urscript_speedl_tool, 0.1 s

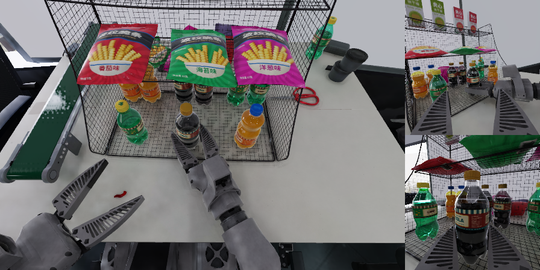R -42 441 287, -43 8 90, 90 0 43, 69. L -165 369 120, 64 7 77, 77 1 -64, 105. Camera 494, 0 85 53, 100 0 0

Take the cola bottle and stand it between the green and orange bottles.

speedl(in_tool([-0.064, 0.013, 0.009, 0.00, 0.00, 0.00]), a=5) # right
rq_move(130) # right
speedl(in_tool([-0.019, 0.000, -0.011, 0.00, -0.02, -0.03]), a=5) # left
rq_move(29) # left
